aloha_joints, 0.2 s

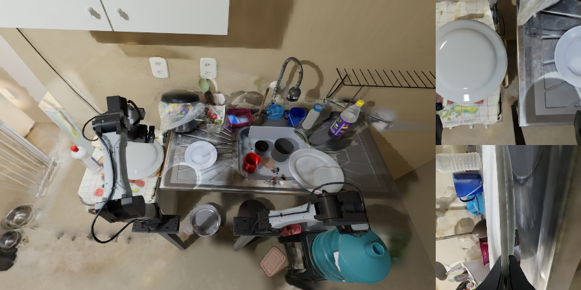R joints -90 127 73 -53 -71 -16, 157 -565 163, 95 8 -30, -30 1 -95, 4. L joints 13 78 99 -84 6 12, 278 275 421, 45 -1 -89, -1 -100 0, 98. Camera -185 -38 1098, 54 0 -84, 3 -100 2
[0.231, 1.362, 1.725, -1.472, 0.110, 0.217, 1.00, -1.577, 2.212, 1.267, -0.918, -1.248, -0.274, 0.04]

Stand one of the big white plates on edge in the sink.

[0.231, 1.362, 1.725, -1.472, 0.110, 0.217, 1.00, -1.565, 2.182, 1.273, -0.927, -1.302, -0.258, 0.00]
